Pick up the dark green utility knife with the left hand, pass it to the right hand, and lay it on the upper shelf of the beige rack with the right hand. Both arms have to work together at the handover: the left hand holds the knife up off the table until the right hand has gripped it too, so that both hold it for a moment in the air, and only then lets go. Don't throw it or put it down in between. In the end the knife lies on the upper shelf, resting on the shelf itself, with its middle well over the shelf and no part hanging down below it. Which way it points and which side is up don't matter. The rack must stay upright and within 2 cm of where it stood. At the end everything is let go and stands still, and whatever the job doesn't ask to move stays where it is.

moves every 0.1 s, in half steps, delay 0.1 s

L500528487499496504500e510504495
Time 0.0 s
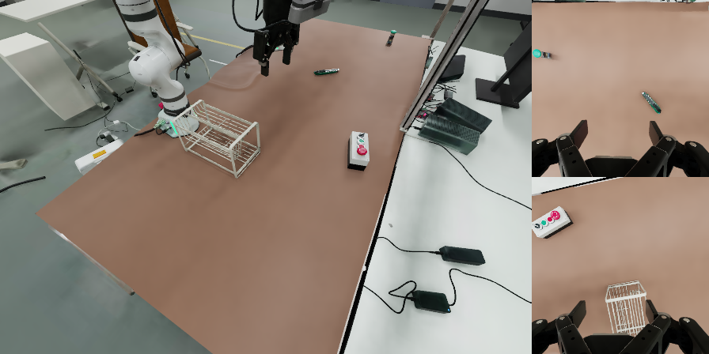C554 R505580395495600496435494424088e409528460 L643574629498600497452496412088e545530688

L502604454496486520500e538516480
L494704414495472540500e573534460
L478786393499458554500e600556441
L445814398505448559500e602570432
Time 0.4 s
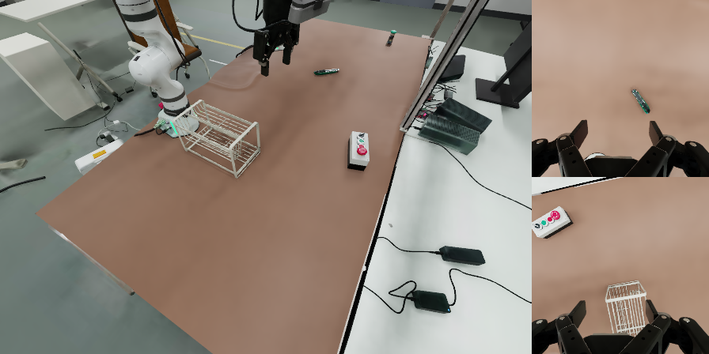C554 R505580395495600496435494424088e409528460 L641603618478597494468487406088e553534683

L413800423515444557500e587576435
L400766452520446551500e570576439
L409710475522454539500e551568452
L440622491515470523500e527540471
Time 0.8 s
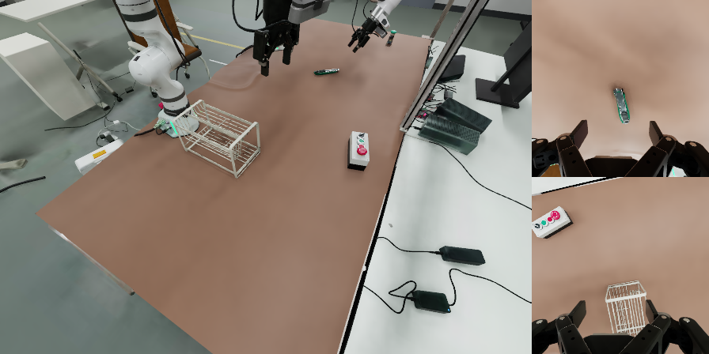C554 R505580395495600496435494424088e409528460 L622664604444582489512495401088e571550671

L480534499505490507500e505510491
L501488498
L501488498
hold
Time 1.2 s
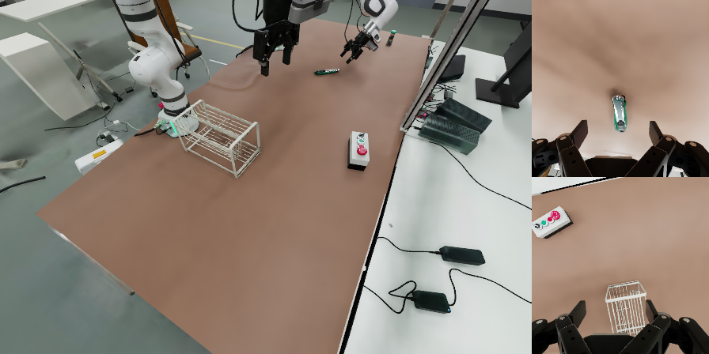C554 R505580395495600496435494424088e409528460 L617673604440579487521500402088e574554668

hold
hold
hold
hold
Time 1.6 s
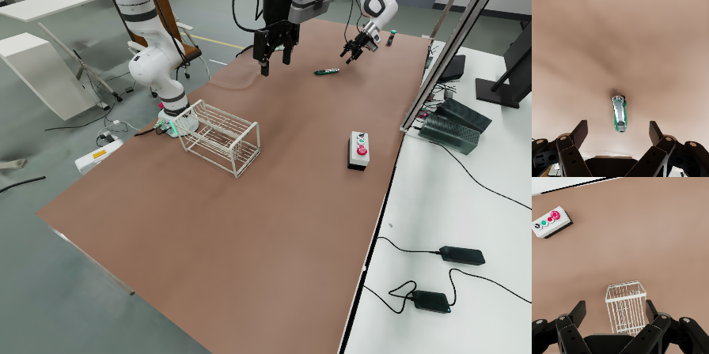C554 R505580395495600496435494424088e409528460 L617674603440579487521500402088e574554667

hold
L483520499500500500474
L469538497500500500474
L461552493500500500476
L468542491500500500487
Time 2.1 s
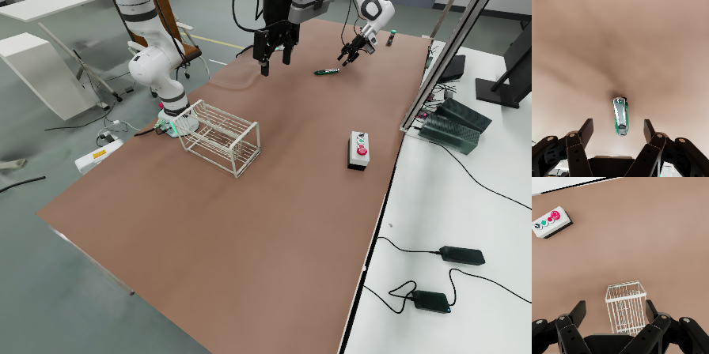C554 R505580395495600496435494424088e409528460 L613679603440579488520500402070e574554666

L480528493
L483522496
L485520496
L487520497
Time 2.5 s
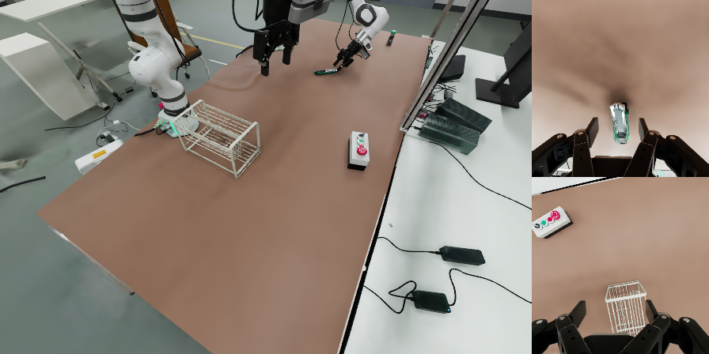C554 R505580395495600496435494424088e409528460 L608684602439579488520501402062e573555665

L490516497
L490514497
L491512495
L493512496
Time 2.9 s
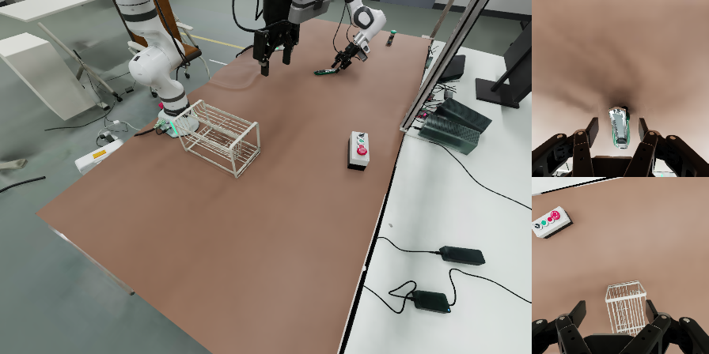C554 R505580395495600496435494424088e409528460 L606687602439579488520501402062e573555664

L494510498
L496508499
L497506497498500499460
L498504496498500499460
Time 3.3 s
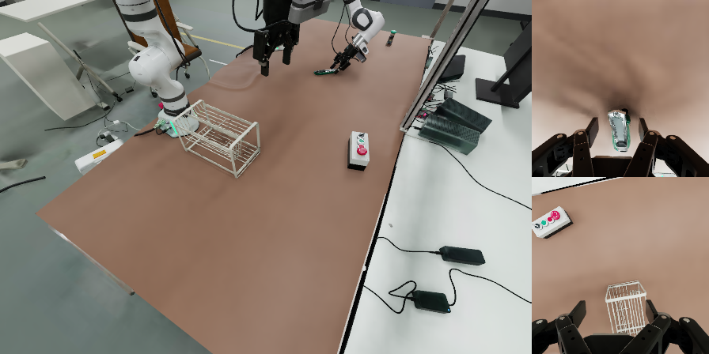C554 R505580395495600496435494424088e409528460 L605689602440579488520501402061e573556664

L497502497498500499460
L498500499500500500460
L500500500500500500462
L500502500500500500468
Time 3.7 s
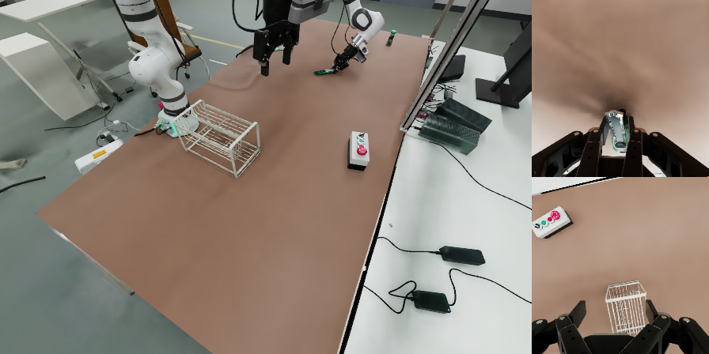C554 R505580395495600496435494424088e409528460 L605689601440579488520500402032e573556664

L500502500500500500469
L500476500500500500469
L500452500
L493412496
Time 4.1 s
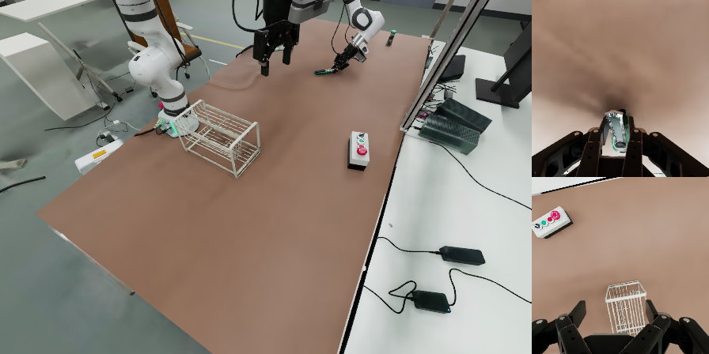C554 R505580395495600496435494424088e409528460 L605687601440579487520500402032e572554664

L485394493
L482414490
L482442490
L490484497
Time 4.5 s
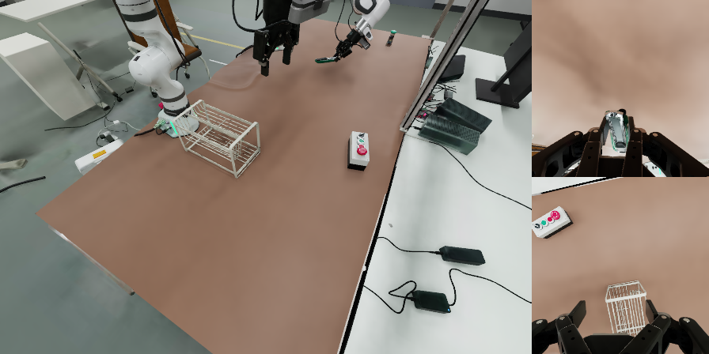C554 R505580395495600496435494424088e409528460 L603668599440579487520500402032e565546668

L496498499
hold
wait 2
L491492482e497500495
L468468433500504500490e486500480
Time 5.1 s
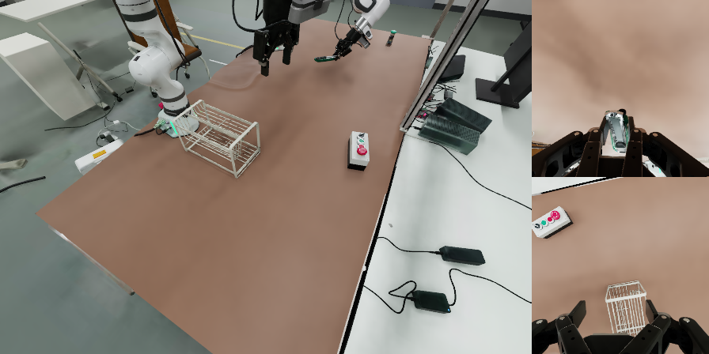C554 R505580395495600496435494424088e409528460 L602667599440579488520500402032e564545668

L427436370500510500490e467502459
L382408324501514498490e450502445
L349394317501514498490e440502441
L329390334500514500490e437502447
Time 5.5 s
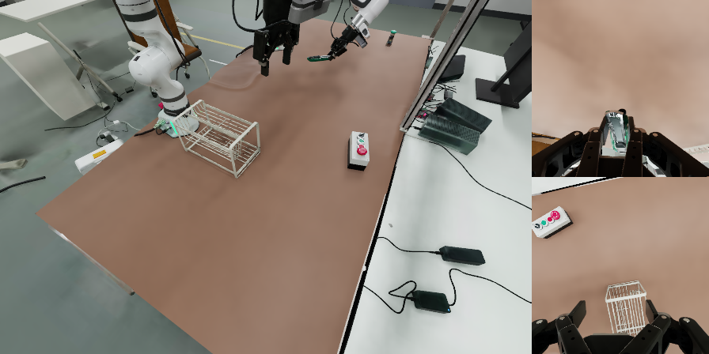C554 R505580395495600496435494424088e409528460 L583653571440580492513500401032e557545661

L324394367500514503490e440504457
L347414405500512503490e449504467
L406448450502508501490e470504480
L473482485e492504491
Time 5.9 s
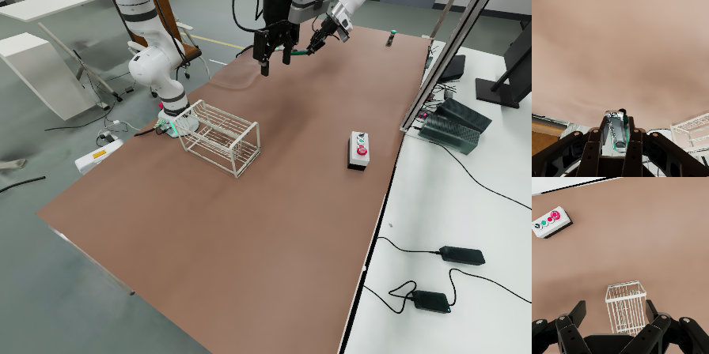C554 R505580395495600496435494424088e409528460 L549633545439579498503499400032e545545653

L506500502
L507502504
hold
hold
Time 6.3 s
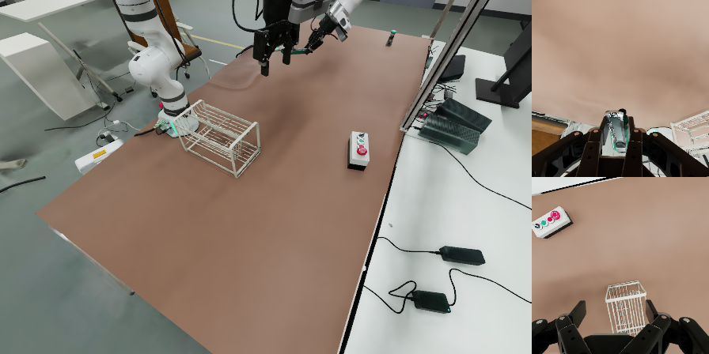C554 R505580395495600496435494424088e409528460 L547632544439579499502500400032e544546652

hold
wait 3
R514504514500498500500e504500501
R550518558500490500500e516504506
R598536625502478501500e534506513
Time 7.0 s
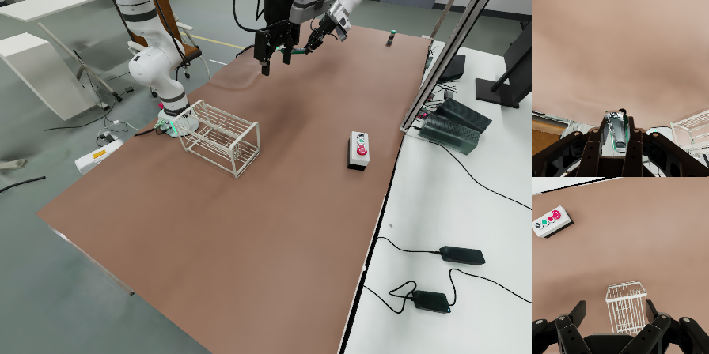C554 R507581398495600496437494423088e410528460 L547632544439579499502500400032e544546652

R629556694502470501500e549510523
R634568744503464503500e558514534
R615574789504460501500e558516546
R585580821506458502500e556520558
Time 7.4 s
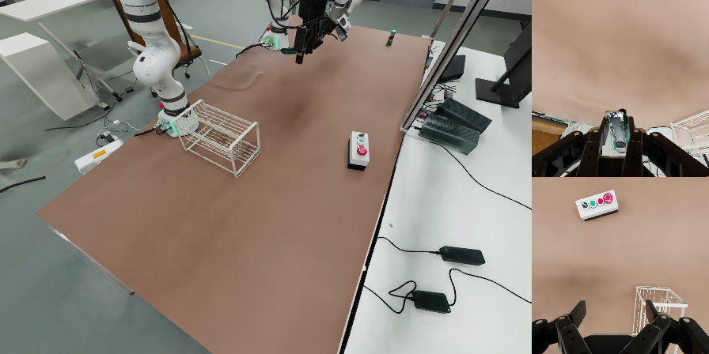C554 R532593441494600497458495409088e419530466 L547632544439579499502500400032e544546652

R543582836506458502500e548522567
R500582825506462505500e539522572
R466574794505466504500e527522570
R445562744503470505500e518520562
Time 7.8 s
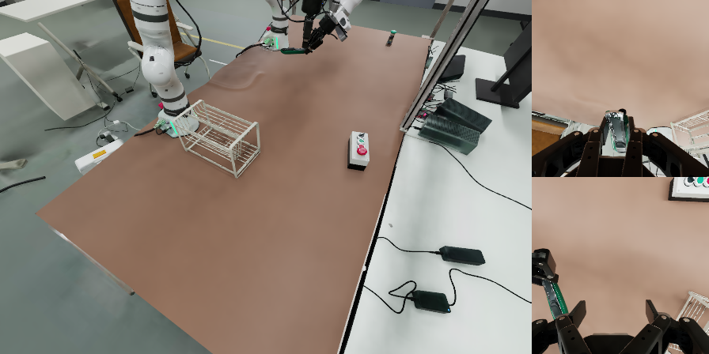C554 R538611511492600499488498401088e428534480 L547632544439579499502500400032e544546652

R444544681503478503500e508514549
R464524601503488503500e504508529
R490506531e501502508
hold
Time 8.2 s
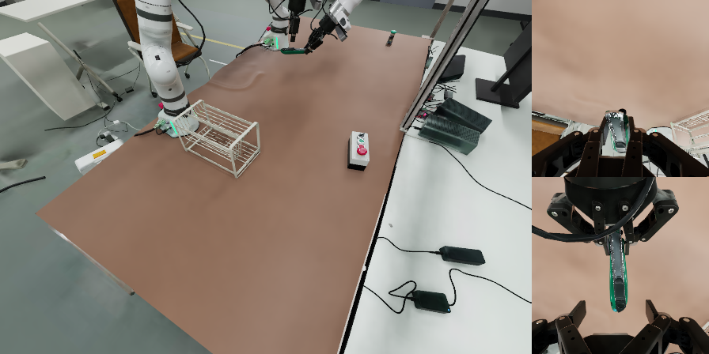C554 R528619544490599499502499400088e430537489 L547632544439579499502500400032e544546652

R503498497
R497498503
hold
hold
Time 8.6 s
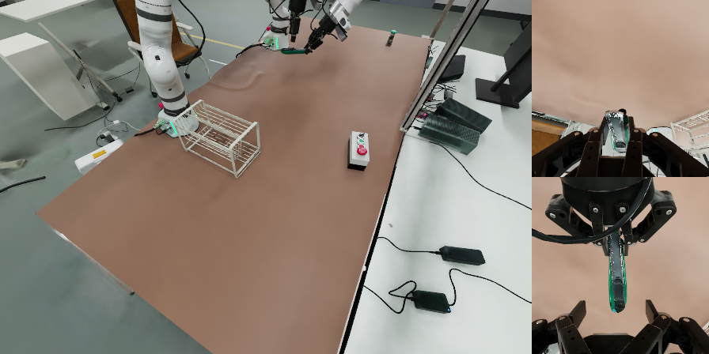C554 R528619544490599500502500400088e430537489 L547632544439579499502500400032e544546652

hold
R497520500500500500474
R496538499500500500474
R497544500500500500476
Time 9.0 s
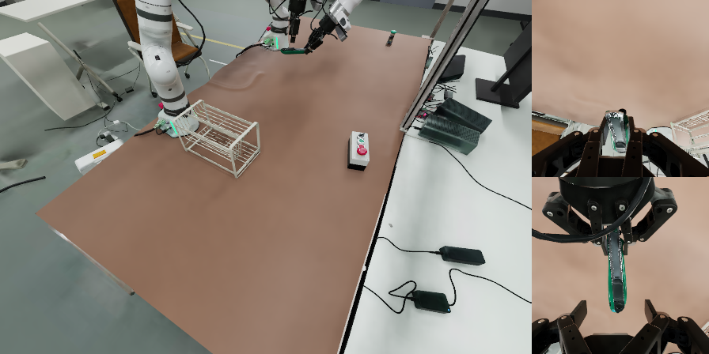C554 R528621543489599499502500400081e430537489 L547632544439579499502500400032e544546652

R499534502500500500486
R499522502501500498495
R499520502
R497518500
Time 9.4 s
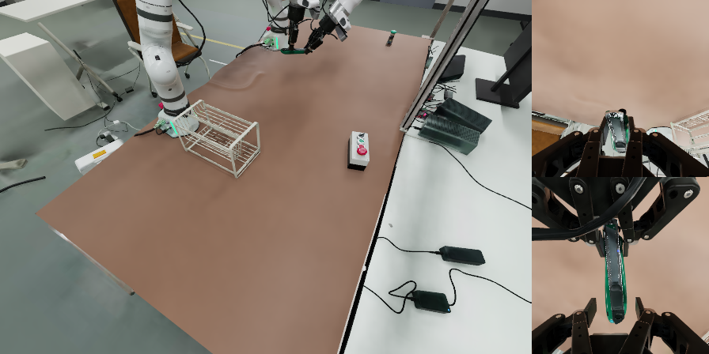C554 R528628543489599499502500400062e431537489 L547632544439579499502500400032e544546652

R497514500
R497514500
R499514502
R499510502
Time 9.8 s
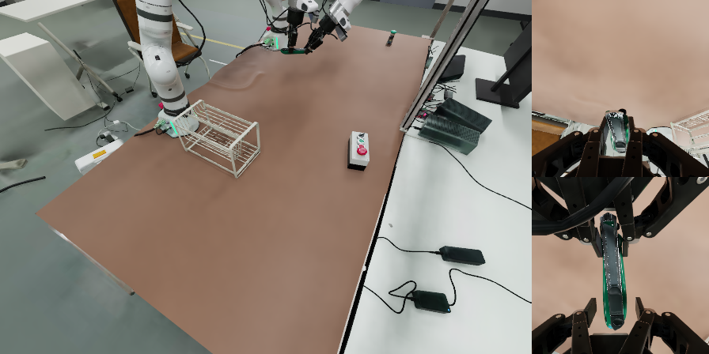C554 R527631543490599500502500400062e430537489 L547632544439579499502500400032e544546652

R500506503
R500506503500498500460
R500504503500498500460
R500502503500500500460
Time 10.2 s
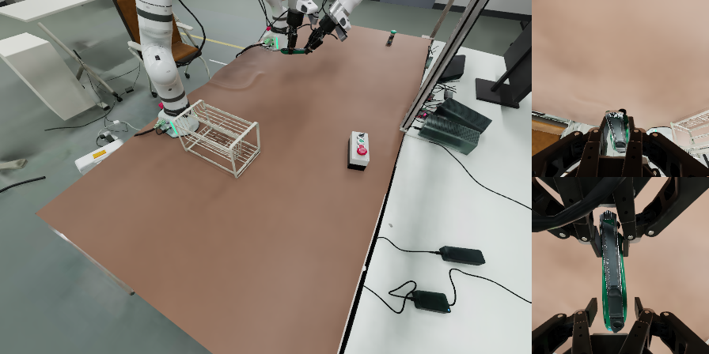C554 R527633543489599500503500400055e431537489 L547632544439579499502500400032e544546652

R502500501500500500460
R500500500500500500460
R500502500500500500463
R500502500500500500463
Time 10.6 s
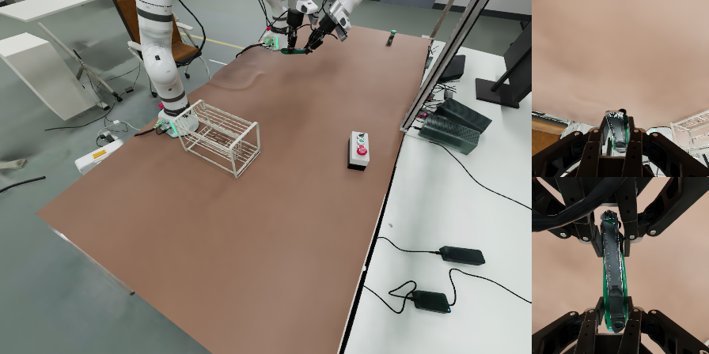C554 R527633543489599500502500400037e431537490 L547632544439579499502500400032e544546652

R500502500500500500463
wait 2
L502500501500500500540
L502498501500500500540
L507490501500500500540
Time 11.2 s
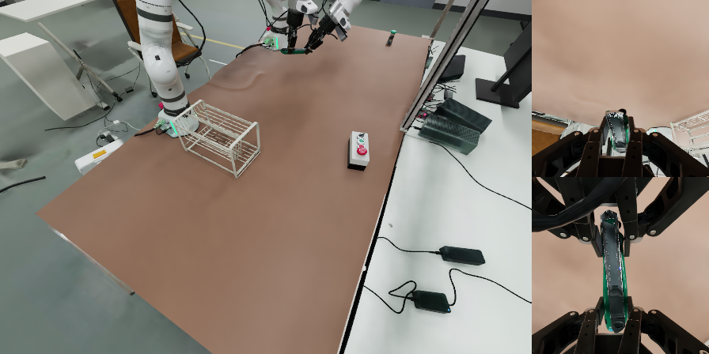C554 R527633543489599500502500400037e431537490 L547632544439579499502500400036e544546652

L514484499500498500540
L548456499500498500538
L575432501500500500528
L577434502502500501519
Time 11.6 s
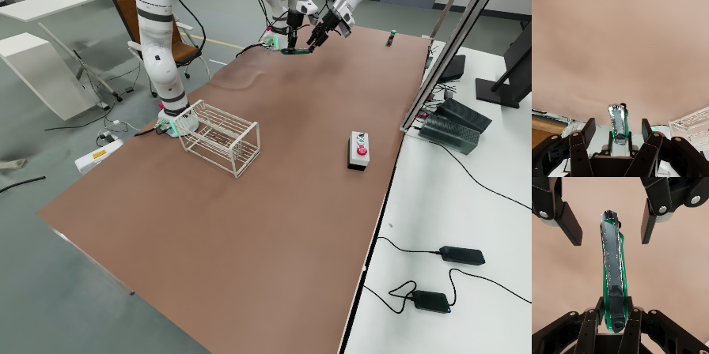C554 R527633544489599500502500400037e431537490 L553625545439579498503499400075e546546652

L555456500502500501509
L519490493
L505498494
hold
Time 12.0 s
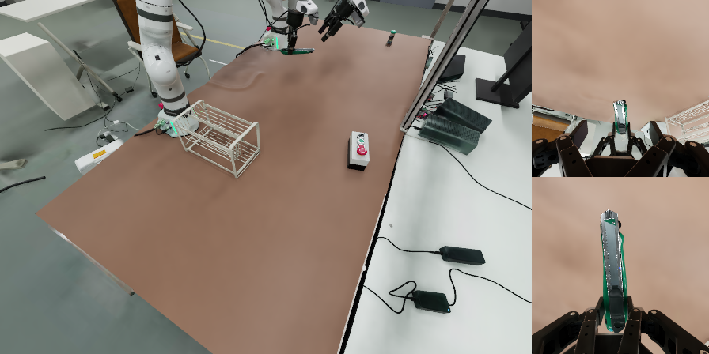C554 R527633544489599500502500400037e431537490 L562617545438578498502500400088e550549651

hold
L503502500
L503502500
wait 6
R500496487e495496496
R500488450498502499490e484488481
R499476397498508499490e467474462
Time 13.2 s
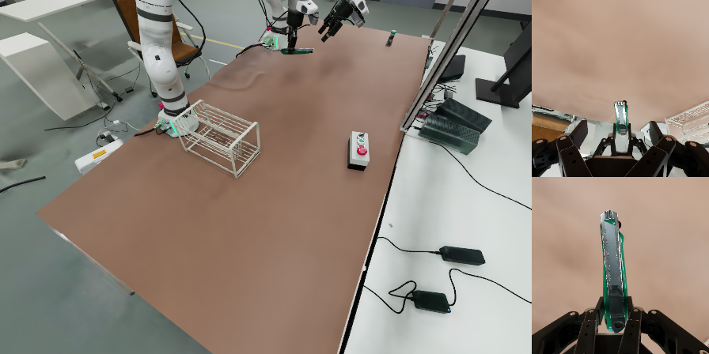C554 R527632541489599499502500400037e429537488 L562618545438579498503500400088e550549651

R490468348498512499490e447464445
R475466313498514499490e427460438
R450468293497516497490e407460440
R424472281497518497490e388464444
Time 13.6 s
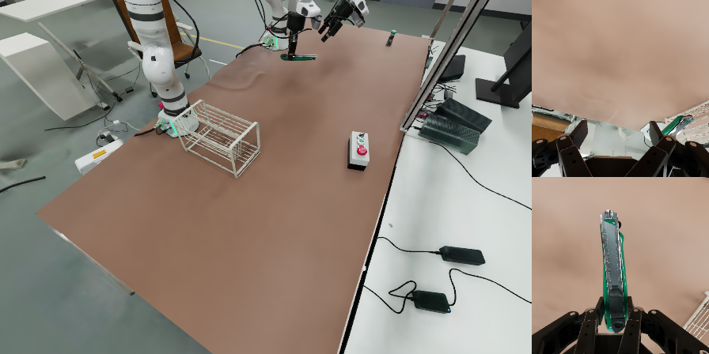C554 R524626508490599498493498400037e418530478 L562618545438579498503500400088e550549651

R397480281498520499490e370472455
R371494296500520500490e363484473
R350508318500520500490e357496492
R337518346501518498490e355510513
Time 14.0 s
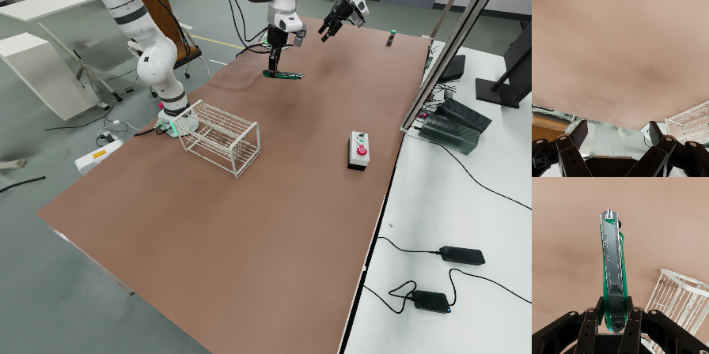C554 R501622463489599499477496403037e392526471 L562618545438579498503500400088e550549651

R335530376501518498490e363522531
R342538405501516498490e379530547
R358544435501514498490e398536555
R380544459503512497490e417538558
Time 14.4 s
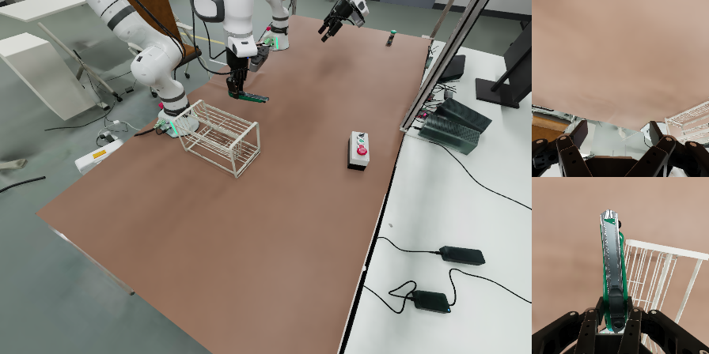C554 R467628439489599502465498406037e366530477 L562618545438579498503500400088e550549651

R403542475503508497490e438536552
R434532486503506497490e458528540
R465520494e479516524
R490506497e495504509
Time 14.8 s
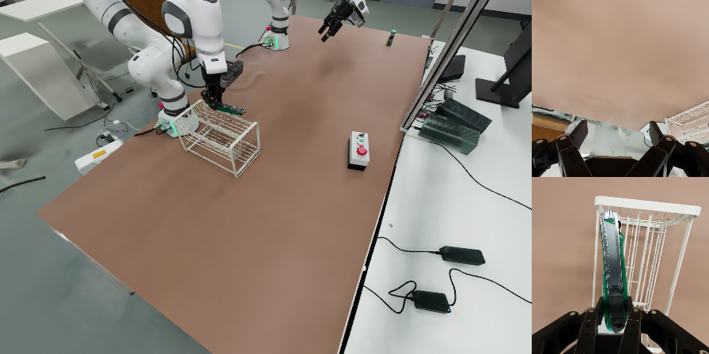C554 R449635434490599504459500409037e353537486 L562618545438579498503500400088e550549651

hold
hold
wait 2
R503522503
R503546505
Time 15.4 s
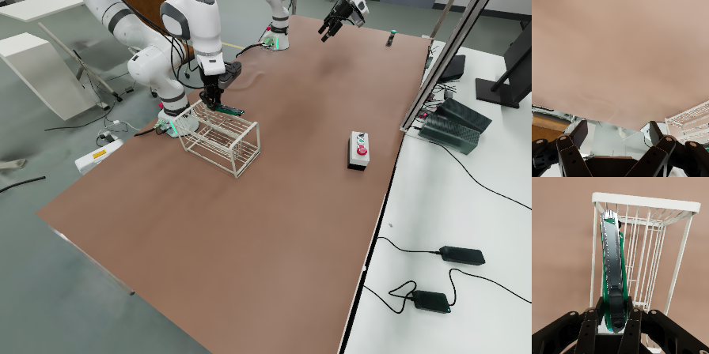C554 R448636434491599504459500409037e353537487 L562618545438579498503500400088e550549651

R503560505
R503548503
R503532500
R503518500
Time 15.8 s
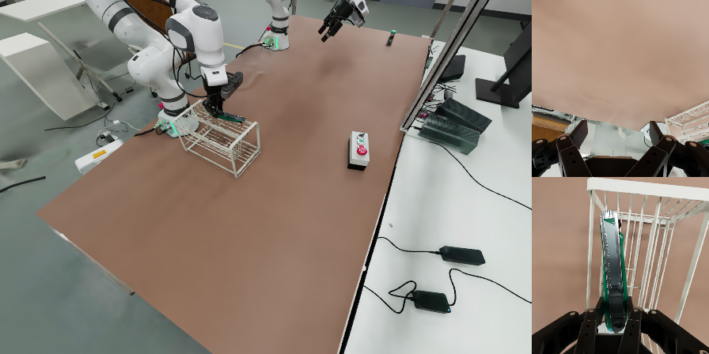C554 R448646435491599504459500409037e356535486 L562618545438579498503500400088e550549651

R503518500
R501516498
R500520500
R500518500
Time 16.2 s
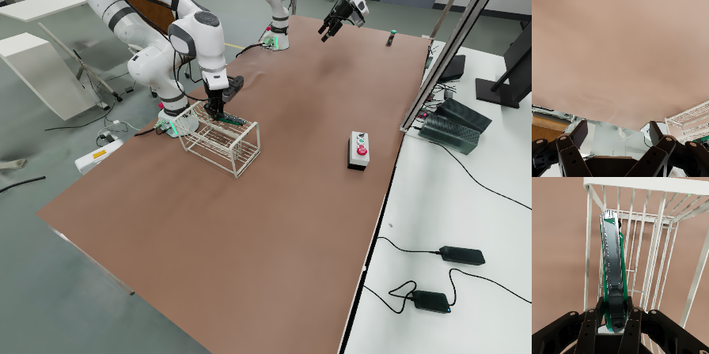C554 R448649435491599504459500409037e358534485 L562618545438579498503500400088e550549651

R500514500
R500516500
R501516498
R501510498
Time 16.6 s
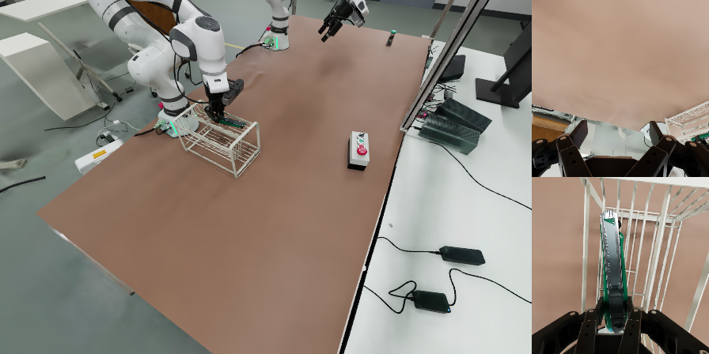C554 R448652435491599504459500409037e359533484 L562618545438579498503500400088e550549651

R501504498
hold
hold
R500500500500502500515
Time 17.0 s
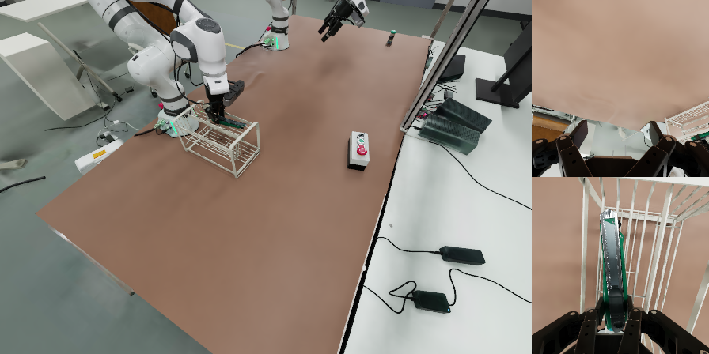C554 R449653435491599504459500409037e360533483 L562618545438579498503500400088e550549651

R500500500500502500515
R500494500500502500515
R500488500500500500509
R497460500
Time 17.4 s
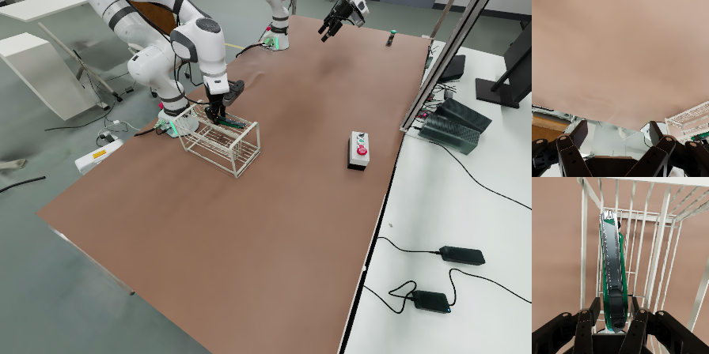C554 R449653435491600504458500409051e359533484 L562618545438579498503500400088e550549651

R499436502
R499418502502500501537
R499418504502500501537
R499438504502500501535
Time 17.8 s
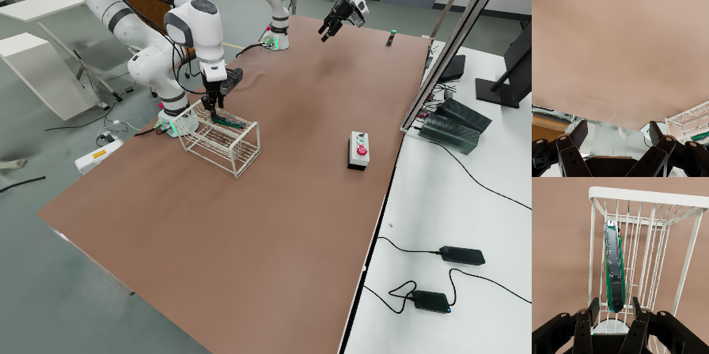C554 R449640435491600504458500409058e354536486 L562618545438579498503500400088e550549651

R499454504500500500526
R498484506502500501517
R500496506502500501508
R500502506
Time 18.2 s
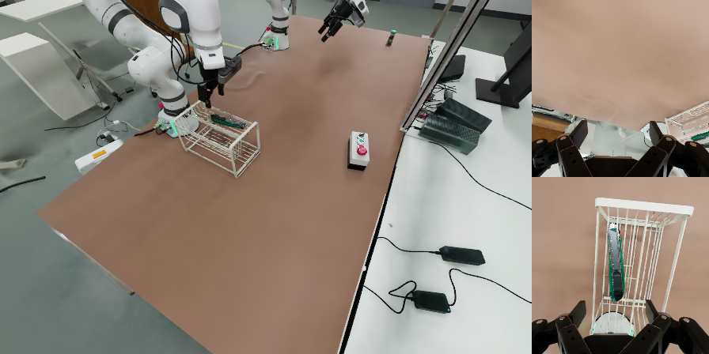C554 R448632435491599504458499409088e352538488 L562618545438579498503500400088e550549651

hold
hold
hold
hold
hold
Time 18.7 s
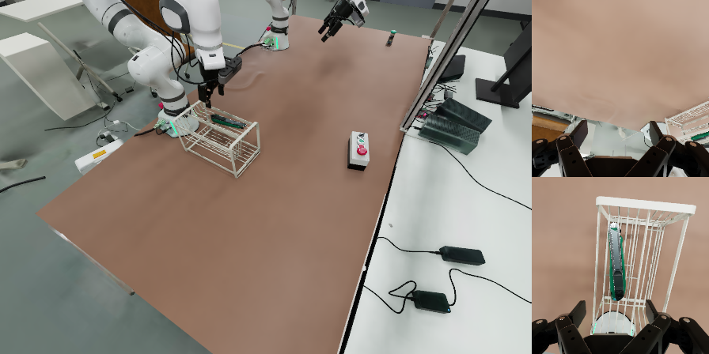C554 R448632435490599504458500409088e352538488 L562618545438579498503500400088e550549651

hold
hold
hold
hold
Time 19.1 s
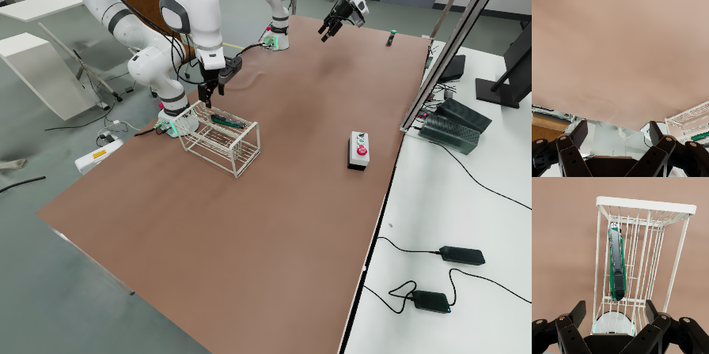C554 R448632435490599504458500409088e352538488 L562618545438579498503500400088e550549651

hold
hold
hold
hold
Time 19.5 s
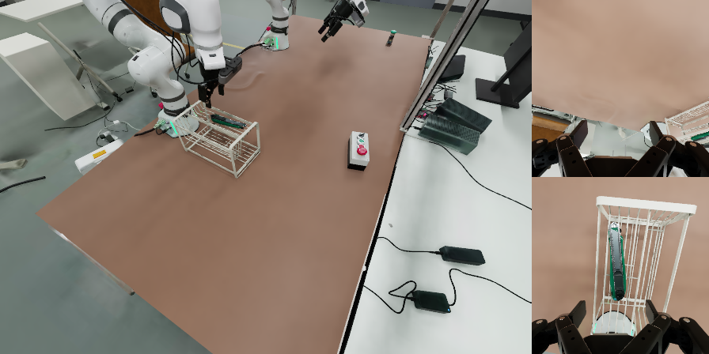C554 R448632435490599504458500409088e352538488 L562618545438579498503500400088e550549651

hold
hold
hold
hold
